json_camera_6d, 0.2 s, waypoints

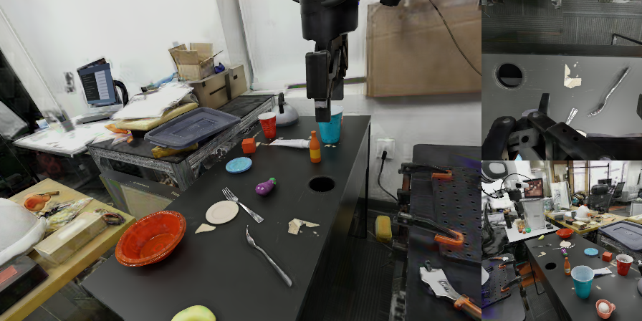R 149 -83 406, 21 84 50, -49 53 -69, 87. Camera 452, -22 -85 -47
{"arm": {"position": [0.149, -0.083, 0.406], "rotation": [0.845, 0.101, -0.526, -0.493, 0.529, -0.691], "gripper": 0.087}}

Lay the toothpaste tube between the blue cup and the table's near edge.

{"arm": {"position": [0.150, -0.085, 0.420], "rotation": [0.844, 0.100, -0.527, -0.494, 0.529, -0.690], "gripper": 0.070}}
